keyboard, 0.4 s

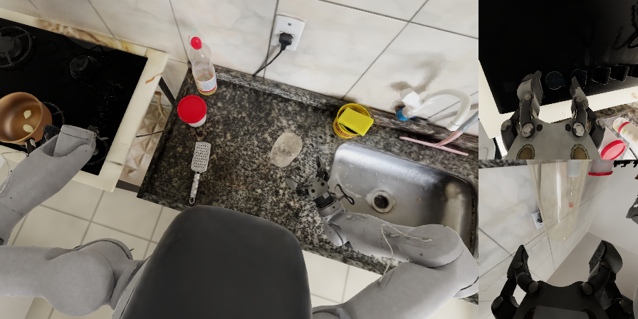R 203 802 170, -54 -12 83, -84 0 -54, 121. L -533 861 279, -34 87 35, 30 -25 92, 52. Camera 943, 0 97 23, 100 0 0

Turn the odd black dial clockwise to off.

L> a2 x4
